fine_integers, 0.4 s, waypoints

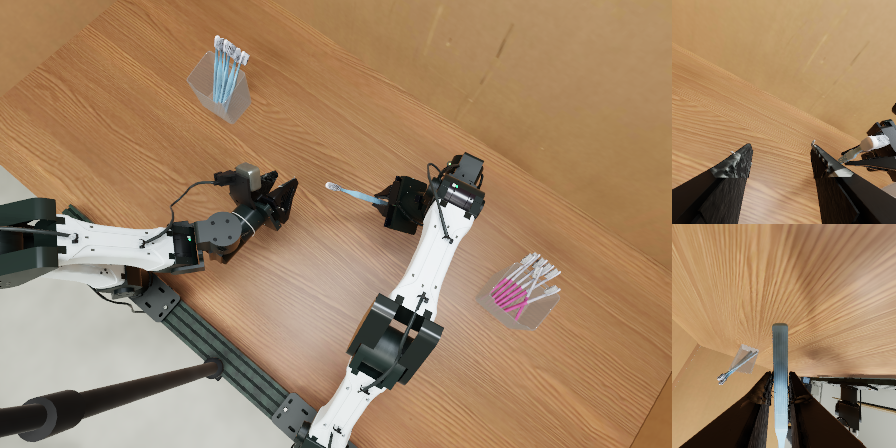R 437 -58 128, -9 68 -73, -89 -39 -25, 11. L 339 107 179, 98 2 -18, 11 -89 45, 53. Camera 170 -147 946, 21 15 -97, 62 -79 1
43714,-5837,12809,-21424,12578,6048,1066,33894,10707,17915,21500,5488,17953,5349

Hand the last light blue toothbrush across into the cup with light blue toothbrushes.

44137,-2914,14159,-20641,12270,6562,0,32993,4968,19636,20668,6280,18344,5362
